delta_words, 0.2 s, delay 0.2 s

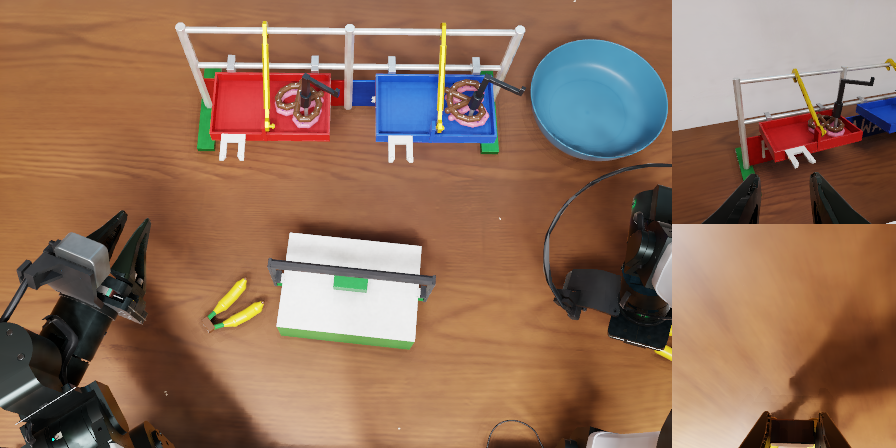R 402 872 164, 31 94 -14, 38 1 92, 20. L -223 662 231, 36 3 93, 93 0 -36, 24. Camera 901, -1 94 33, 100 1 0

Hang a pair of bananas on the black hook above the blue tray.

R left 2 up 59 away 40 tipaway 6 tipleft 2 close 13 L right 0 tipaway 0 open 1
